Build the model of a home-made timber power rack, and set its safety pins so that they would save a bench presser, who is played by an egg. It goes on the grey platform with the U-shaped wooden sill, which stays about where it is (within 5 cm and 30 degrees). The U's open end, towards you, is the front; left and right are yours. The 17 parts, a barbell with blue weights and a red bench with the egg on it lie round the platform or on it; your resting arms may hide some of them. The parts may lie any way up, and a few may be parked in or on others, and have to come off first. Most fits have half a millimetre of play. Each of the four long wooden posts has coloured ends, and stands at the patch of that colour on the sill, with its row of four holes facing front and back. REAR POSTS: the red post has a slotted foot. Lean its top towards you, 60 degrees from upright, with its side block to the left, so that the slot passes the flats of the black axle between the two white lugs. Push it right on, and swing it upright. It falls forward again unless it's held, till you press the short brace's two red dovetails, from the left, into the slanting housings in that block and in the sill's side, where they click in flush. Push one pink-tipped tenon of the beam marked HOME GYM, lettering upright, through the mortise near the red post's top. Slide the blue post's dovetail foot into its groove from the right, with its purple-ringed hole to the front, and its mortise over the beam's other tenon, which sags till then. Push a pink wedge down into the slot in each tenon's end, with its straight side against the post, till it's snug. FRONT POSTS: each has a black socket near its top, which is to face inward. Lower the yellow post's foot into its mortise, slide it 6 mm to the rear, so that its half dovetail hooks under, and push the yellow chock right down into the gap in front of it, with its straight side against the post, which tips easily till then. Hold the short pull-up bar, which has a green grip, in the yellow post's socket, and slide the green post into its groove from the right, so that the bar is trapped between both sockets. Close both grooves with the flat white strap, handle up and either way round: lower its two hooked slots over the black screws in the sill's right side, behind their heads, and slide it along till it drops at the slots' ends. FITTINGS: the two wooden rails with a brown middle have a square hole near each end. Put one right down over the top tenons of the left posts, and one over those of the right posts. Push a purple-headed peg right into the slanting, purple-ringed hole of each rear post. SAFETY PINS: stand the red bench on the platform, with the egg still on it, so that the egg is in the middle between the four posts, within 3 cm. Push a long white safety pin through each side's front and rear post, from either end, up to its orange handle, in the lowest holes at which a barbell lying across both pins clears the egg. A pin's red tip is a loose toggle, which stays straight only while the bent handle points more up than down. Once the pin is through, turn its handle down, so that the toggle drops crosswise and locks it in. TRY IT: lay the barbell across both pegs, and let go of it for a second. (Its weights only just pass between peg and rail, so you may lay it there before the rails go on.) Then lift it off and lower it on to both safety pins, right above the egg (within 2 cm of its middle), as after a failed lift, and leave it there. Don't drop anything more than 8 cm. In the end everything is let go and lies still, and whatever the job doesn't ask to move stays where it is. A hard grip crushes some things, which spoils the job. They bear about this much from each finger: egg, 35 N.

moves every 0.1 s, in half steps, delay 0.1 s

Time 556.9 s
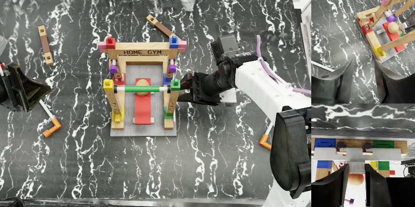C570 R519687325450587503497502400026 L440642315554548569584469456033

R502510492
R504512492
R504510492
R502510492
R500500496
R496490498
R496492496
R496492496
R496496494
R496498494
R496500492
R495500490
R495500488
R497502486
R497502484
R497504480
R499504486
R501504490
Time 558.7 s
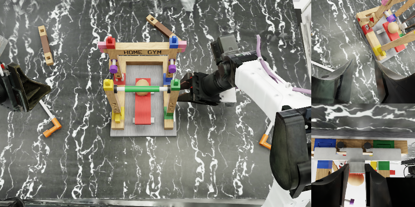C570 R519687325450587503497502400025 L440642315554548569584469456033

R501510490496500494490
R501514490496500494490
R502514492496500494490
R501514490496500494490
R501514490496500494490
R501514490496500494490
R501512488496500496490
R501514488496500496490
R501514488496500494490
R501514488496500494490
R501514490496500494490
R501512490496500494490
R501512488496500494490
R501514488496500494490
R501512490496500494490
R498502494496500496490
R496490498
R496490496
R496492496
R496496494
R496498494
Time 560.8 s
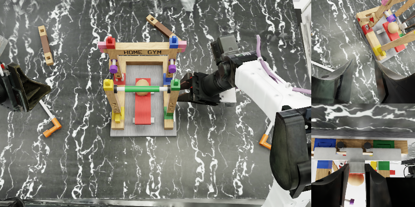C570 R519687325450587503497502400025 L440642315554548569584469456033

R496500492
R495500490
R495500488
R495502486
R497502484
R497502482
R499504488
R500504492
R500508492
R502514492496500496490
R502514492
R500514492496500496490
R501514490496500494490
R501514490496500494490
R501514490496500494490
R501514490496500494490
R501514490496500494490
R501514490496500494490
R501514490496500494490
R501514488496500494490
R501514488496500494490
R501514490496500494490
R501514488496500494490
R500502494496500496490
R498490500496500498490
R496490496
R496490496
